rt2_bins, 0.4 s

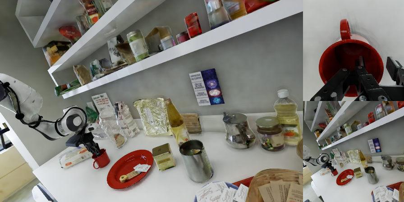R 558 325 61, -1 0 -100, -9 100 1, 38. Camera 283 -613 477, 67 70 -25, 60 -71 -37

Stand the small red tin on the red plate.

0 128 128 128 128 128 129 143
